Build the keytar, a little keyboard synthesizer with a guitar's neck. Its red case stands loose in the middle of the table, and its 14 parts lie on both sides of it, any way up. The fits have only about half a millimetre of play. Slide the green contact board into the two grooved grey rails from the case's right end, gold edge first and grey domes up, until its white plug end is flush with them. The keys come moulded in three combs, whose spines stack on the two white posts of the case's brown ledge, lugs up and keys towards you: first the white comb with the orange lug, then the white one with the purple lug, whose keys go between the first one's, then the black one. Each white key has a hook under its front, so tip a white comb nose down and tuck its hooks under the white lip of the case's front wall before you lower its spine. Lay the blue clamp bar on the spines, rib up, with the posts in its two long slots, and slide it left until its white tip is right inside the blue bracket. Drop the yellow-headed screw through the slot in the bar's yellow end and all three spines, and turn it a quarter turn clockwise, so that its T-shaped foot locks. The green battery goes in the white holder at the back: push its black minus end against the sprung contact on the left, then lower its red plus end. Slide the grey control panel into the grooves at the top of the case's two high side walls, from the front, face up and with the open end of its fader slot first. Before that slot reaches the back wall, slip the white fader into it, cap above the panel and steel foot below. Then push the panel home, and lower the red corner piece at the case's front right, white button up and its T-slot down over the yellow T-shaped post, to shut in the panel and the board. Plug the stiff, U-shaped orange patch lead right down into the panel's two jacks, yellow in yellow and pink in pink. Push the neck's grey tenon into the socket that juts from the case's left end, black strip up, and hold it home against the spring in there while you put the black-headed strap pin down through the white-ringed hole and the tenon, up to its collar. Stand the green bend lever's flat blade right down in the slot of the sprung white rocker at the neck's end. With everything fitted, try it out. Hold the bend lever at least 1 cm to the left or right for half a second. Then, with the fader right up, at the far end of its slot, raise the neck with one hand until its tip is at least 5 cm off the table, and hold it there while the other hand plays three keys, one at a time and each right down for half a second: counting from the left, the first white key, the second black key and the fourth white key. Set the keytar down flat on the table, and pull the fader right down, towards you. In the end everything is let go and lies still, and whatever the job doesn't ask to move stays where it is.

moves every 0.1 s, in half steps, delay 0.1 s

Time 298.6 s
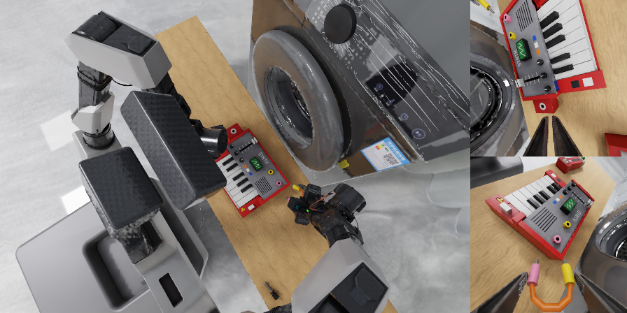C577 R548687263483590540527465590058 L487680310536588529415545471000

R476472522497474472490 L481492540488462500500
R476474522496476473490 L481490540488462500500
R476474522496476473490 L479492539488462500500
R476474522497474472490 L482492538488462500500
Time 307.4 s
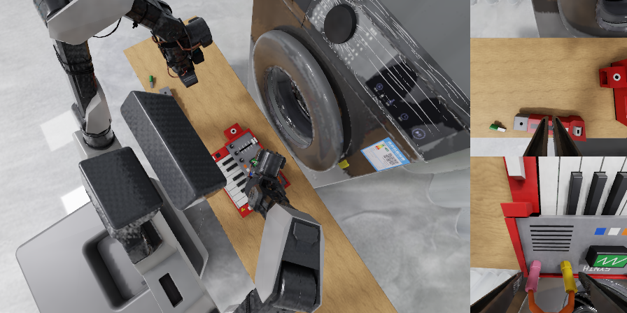C577 R534689278539588528442501581069 L460673353500600501551501414000

R497490501
R494486498
R492480497
R491476496
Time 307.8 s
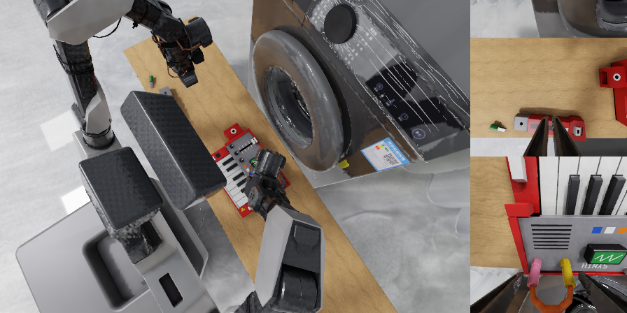C577 R533687277539588527442500581069 L460673353500600501551501414000

R483462489
R475448486
R484460492
R493482500
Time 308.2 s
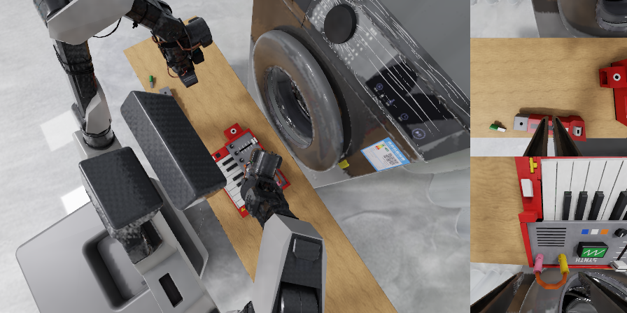C577 R530679275539588528442500581069 L460673353500600501551501414000

hold
hold
hold
L493506496497484501500
L487514491494470501500
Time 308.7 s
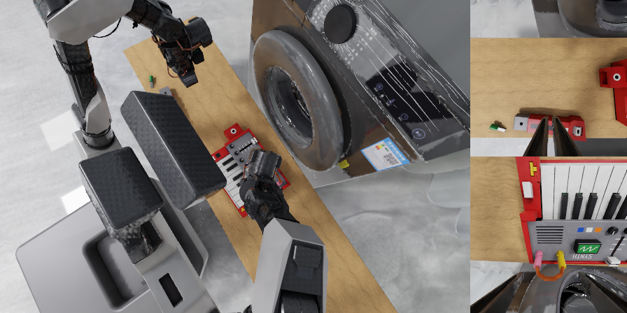C577 R530679275539588528442500581069 L460673353500600501553500415000

L482518488492464502500
L482520488491464503500
L480520490492464505521
L480520490493464503521
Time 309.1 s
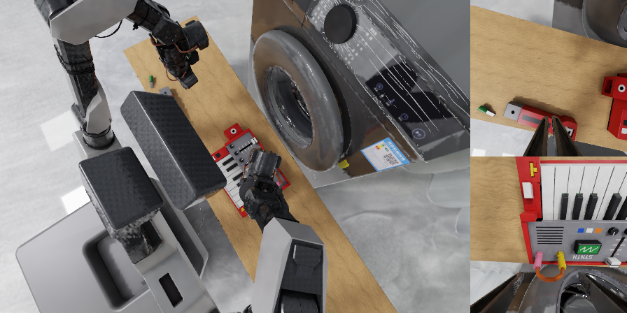C577 R530679275539588528442500581069 L457676351500600495573497432003

L480518490493464503537
L480518490493464503525
L482520488493462503529
L480520487493462503518
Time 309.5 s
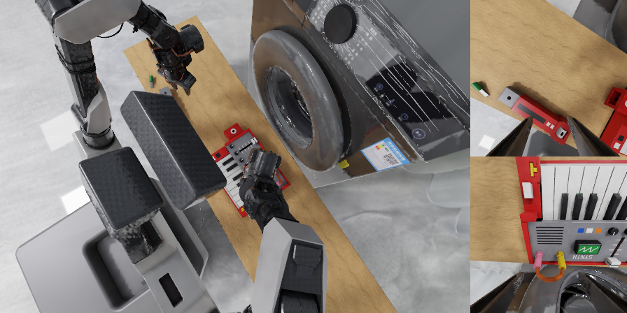C577 R530679275539588528442500581069 L454680349500600490589495454045

L480518487492464502509
L480518490492464502500
L480520490493464503500
L480520490493464503500
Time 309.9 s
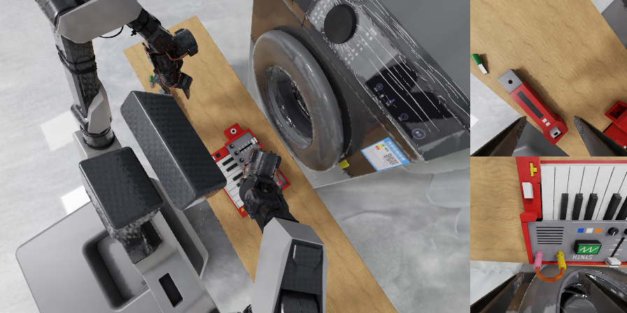C577 R530679275539588528442500581069 L450683346503599485598494480057

L480518487493464503500
L480518490493464503500
L482518488493464503500
L482520488492462505500
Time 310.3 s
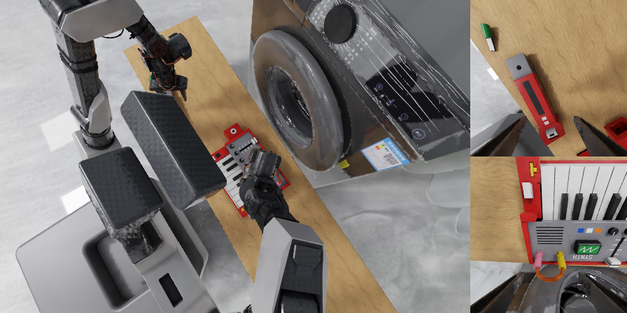C577 R530679275539588528442500581069 L447687344506598482600495507057

L480520487491464503500
L479520489492464502500
L483520489496474502500
L489518491496484502500
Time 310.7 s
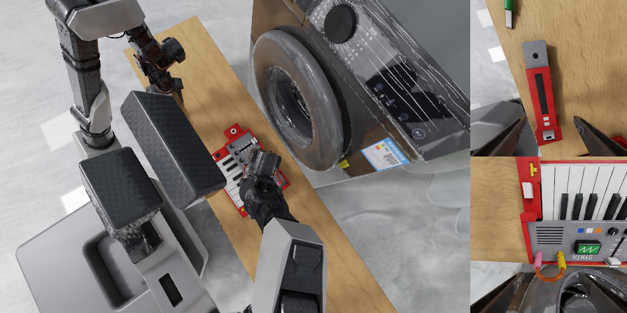C577 R530679275539588528442500581069 L444690342510597478595498532057

L495516492497490501500
L496516495497492501500
L496516495499492502500
L496516495499492502500
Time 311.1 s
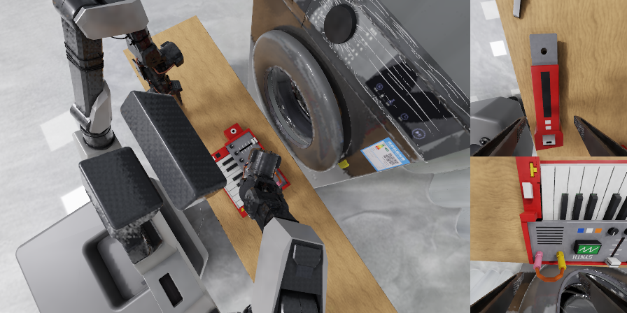C577 R530679275539588528442500581069 L443694341511597478591499540057

L497512493497494501500
L496508495
L499502497
hold
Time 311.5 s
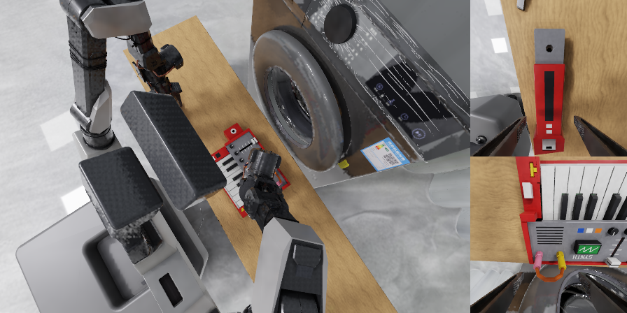C577 R530679275539588528442500581069 L442696340511597477590500543057

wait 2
L504512491
L508522481
L503520481
L502520487
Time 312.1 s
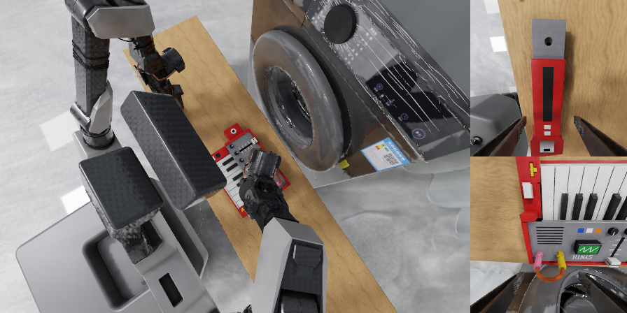C577 R530679275539588528442500581069 L444698339512597477590499544057

L502522494
L500522493
L498518492
L500516493
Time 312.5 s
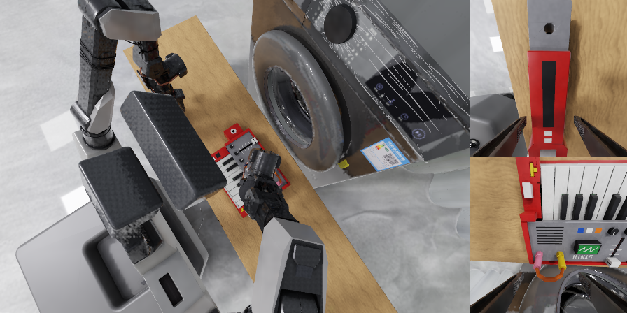C577 R530679275539588528442500581069 L444701337512597477590499544057

L499516494
L499516494
L499514494
L501512496
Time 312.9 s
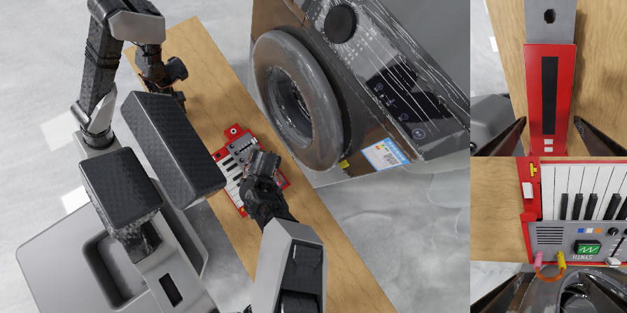C577 R530679275539588528442500581069 L445704337512596477590499544057

L499506497
hold
hold
hold
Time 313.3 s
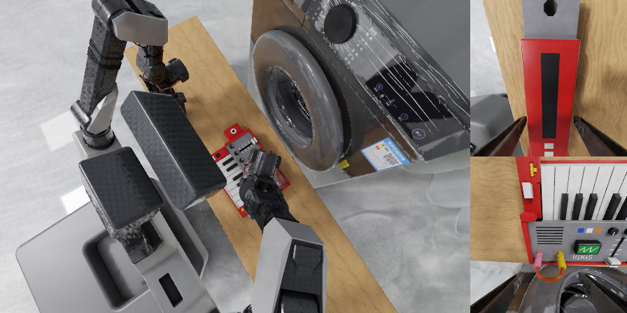C577 R530679275539588528442500581069 L445705336512596477590500543057

hold
L498502499499500502471
L500500500499500502471
L500500500500500500482
L500500500500500500486
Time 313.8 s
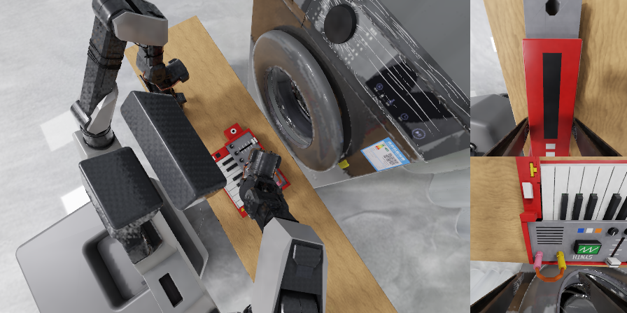C577 R530679275539588528442500581069 L444705336511597476590500543043

L500500500500500500486
L500500500500500500486
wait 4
L503470502500510500490
L507440504498518499490
L520446513501528496490
L524472518504534493490
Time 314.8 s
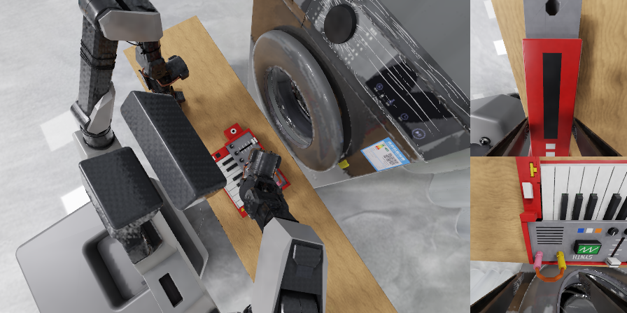C577 R530679275539588528442500581069 L445698336508596474595501532043

L519490515502538497490
L518492509500538500490
L520492510500536500490
L520494510499538497490
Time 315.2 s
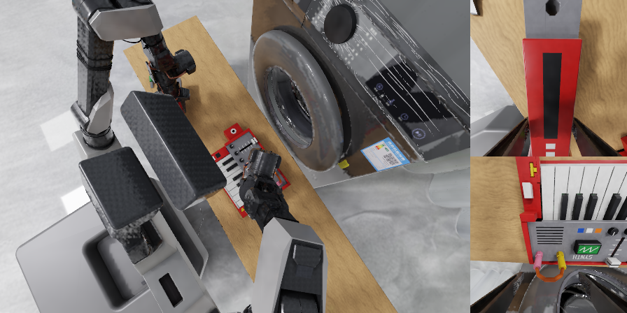C577 R530679275539588528442500581069 L447696338502597474600500508043

L517494511498538499490
L517494511500538500490
L518492509500538500490
L518492509498538499490
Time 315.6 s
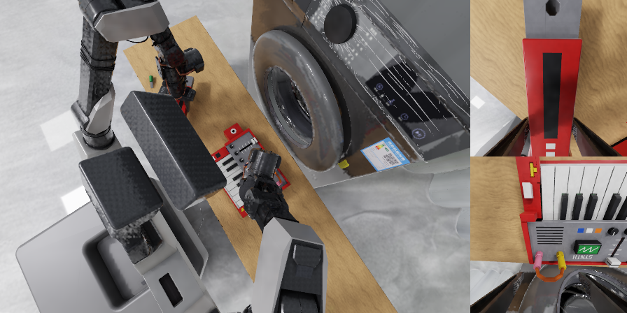C577 R530679275539588528442500581069 L450695340495596474598500480043

L518494509499538497490
L517494511501538498490
L516492508500538500490
L518492509498538499490
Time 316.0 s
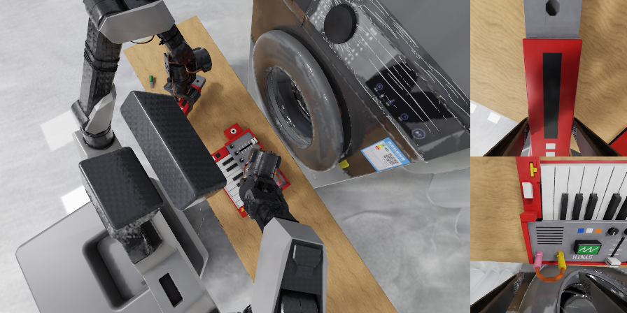C577 R530679275539588528442500581069 L453694342488597477589500454043

L518494509498538499490
L515494510500536500490
L516494508500538500490
L516492508498538499490
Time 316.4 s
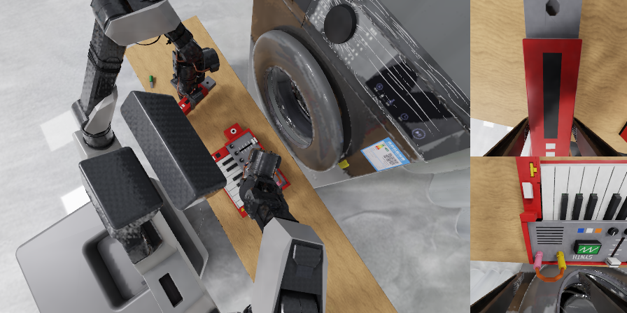C577 R530679275539588528442500581069 L456693344481596481570500429043

L518492509499538497490
L517492511501538498490
L518494509500538500490
L518494509498538499490
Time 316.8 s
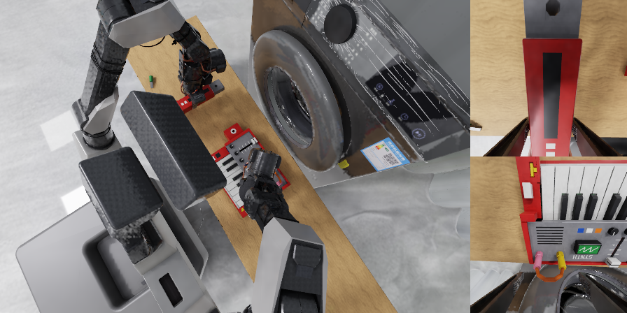C577 R530679275539588528442500581069 L459691346477597487548499412043

L516494508498538499490
L513492509500536500490
L516492508501538498490
L518492509501538498490
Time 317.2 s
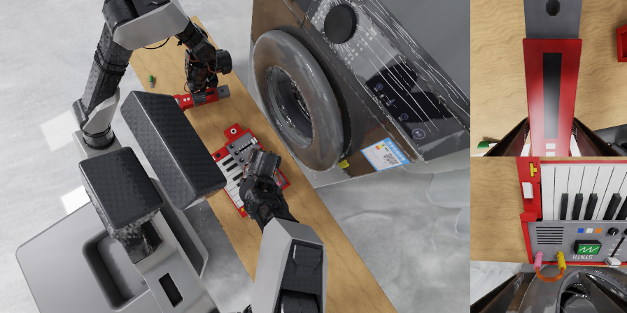C577 R530679275539588528442500581069 L462691348475597494522499402043

L516492508498538499490
L516492508498538499490
L515492510500536500490
L518492509500536500490
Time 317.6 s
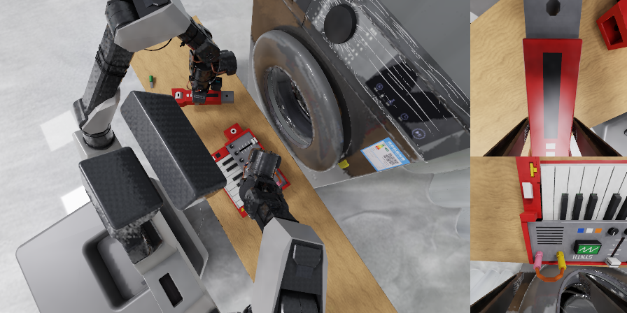C577 R530679275539588528442500581069 L465689350474597500494499400043

L518492509501538498490
L516492508499538497490
L516492508499538497490
L518490512501538498490
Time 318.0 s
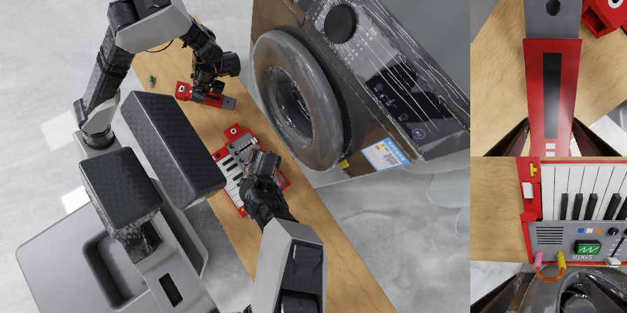C577 R530679275539588528442500581069 L467689351474596506470498405043

L521490511502538497490
L521490511501536496490
L520490510499536497490
L518490512501538498490
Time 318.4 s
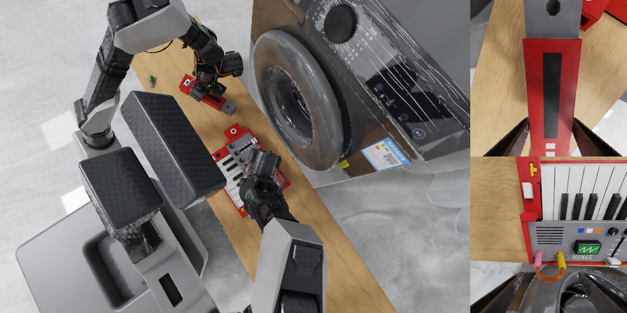C577 R530679275539588528442500581069 L470687353477597512445498417043

L521490511501538496490
L518490509501534496490
L512490508502520497490
L507500504501514498490
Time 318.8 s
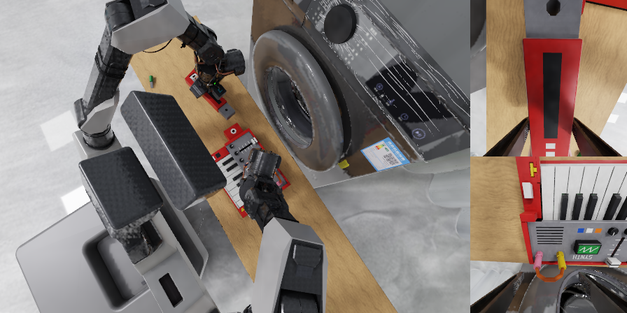C577 R530679275539588528442500581069 L473686355482597518426498433043

L508506505501516498490
L507510504501516498490
L507512504500516500490
L503508502500510500490
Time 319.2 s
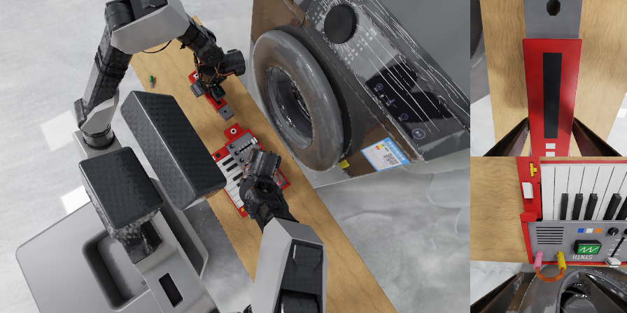C577 R530679275539588528442500581069 L475688356485597520418499442043

hold
hold
hold
hold
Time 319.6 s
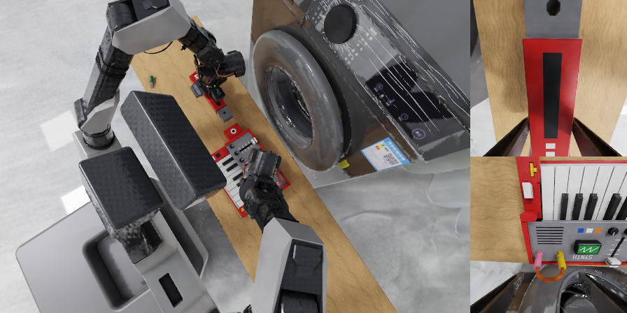C577 R530679275539588528442500581069 L475688356485597520417499444043

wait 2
L500518500
L498536499
L494536498
L491534496
L496530499502498501490
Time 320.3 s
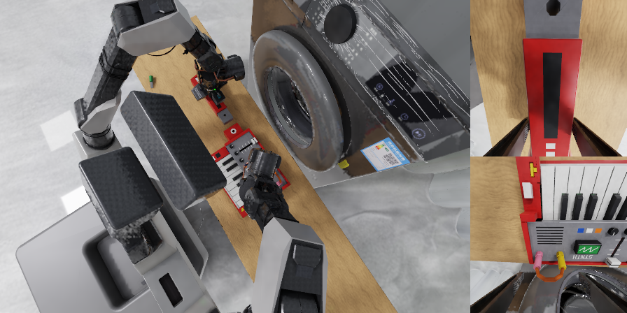C577 R530679275539588528442500581069 L475693356486597521417500444043

L496528499
L494524498
L496520499
L497512501
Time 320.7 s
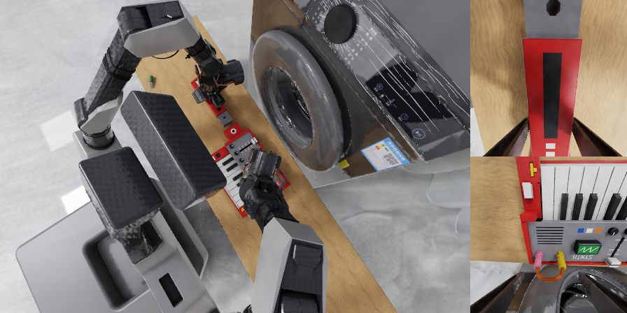C577 R530679275539588528442500581069 L474698356486597521417500444043

L497512501
L497514501
L497518501
L496514499
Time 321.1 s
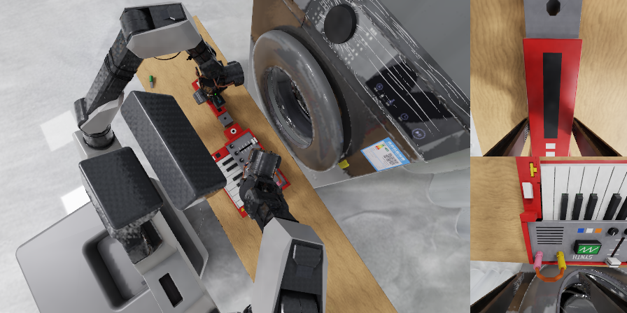C577 R530679275539588528442500581069 L475700356486597522417501444043

L497508501
L497502501
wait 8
L499504502
L499506502
L500508500
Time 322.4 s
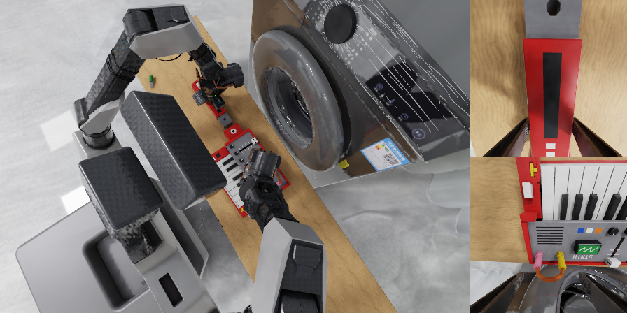C577 R530679275539588528442500581069 L474702356485597521418500443043

L500510500
L505510496
L507510493
L505506492
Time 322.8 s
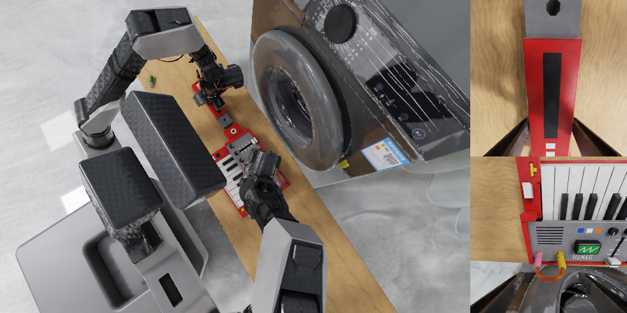C577 R530679275539588528442500581069 L474703356485597521418499443043

L505502492
L508500491
L508500491
L508500491
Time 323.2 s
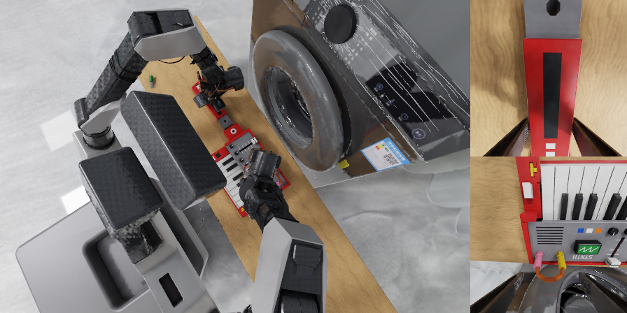C577 R530679275539588528442500581069 L474704355485597521418499443043

L507498493
L507498493
L507498493
L505500492
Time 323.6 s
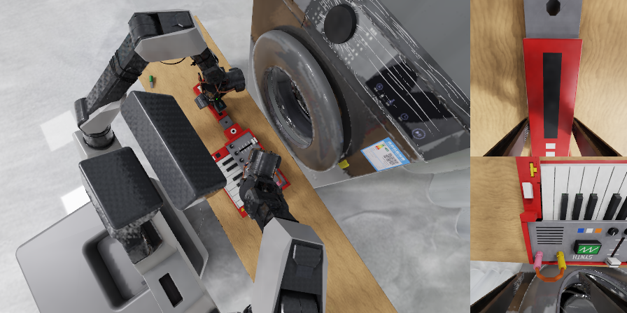C577 R530679275539588528442500581069 L475704354485597521418500443043

L505500492
L505500492
L507498493
L508498491
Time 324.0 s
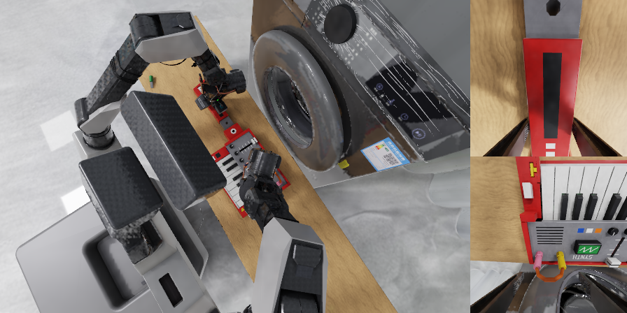C577 R530679275539588528442500581069 L476704353485596522418500443043

L510500488
L513500484
L514500483
L514502483
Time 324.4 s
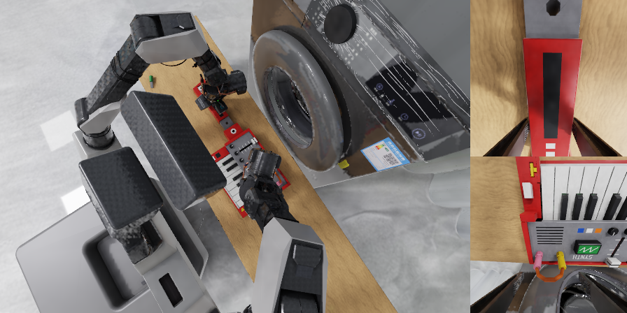C577 R530679275539588528442500581069 L476703353483596523418500442043

L514502483495502497490
L514502483495502497490
L514502483496504495490
L514502483496504495490
